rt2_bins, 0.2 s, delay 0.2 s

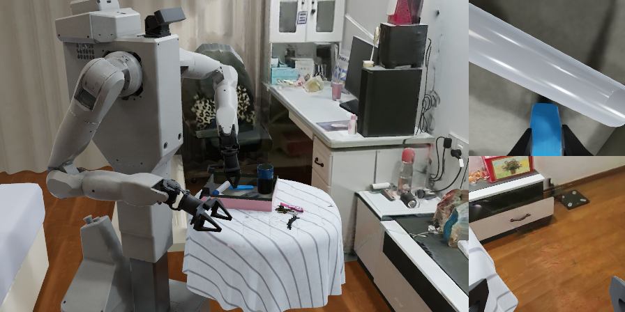R 439 -254 118, 93 -2 -36, -2 -100 0, 89. L 294 249 27, 11 5 -99, -42 91 0, 21. Camera 964 -1594 876, -32 88 -34, 94 34 0

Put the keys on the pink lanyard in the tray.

0 128 128 128 128 128 128 4 128 128 128 128 128 128 166
